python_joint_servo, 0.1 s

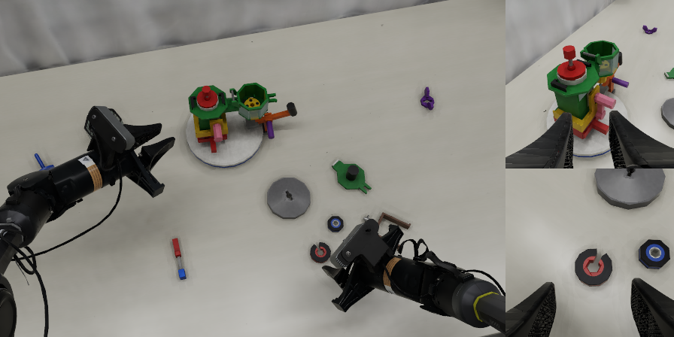R joints 9 84 -14 -62 -22 36, 234 -173 56, 47 44 -77, 68 -73 0, 53. L joints -5 110 -60 77 -46 -46, 440 102 175, 54 -75 -38, -82 -57 -3, 26. Camera -6 9 986, 42 -5 -91, -13 -99 0
right.servo_j([0.157, 1.469, -0.242, -1.074, -0.378, 0.630])
right.gripper.move(0.053)
left.servo_j([-0.090, 1.913, -1.044, 1.347, -0.810, -0.810])
left.gripper.move(0.026)

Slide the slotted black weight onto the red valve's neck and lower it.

right.servo_j([0.157, 1.469, -0.242, -1.074, -0.377, 0.630])
right.gripper.move(0.054)
left.servo_j([-0.081, 1.916, -1.054, 1.321, -0.843, -0.822])
left.gripper.move(0.027)
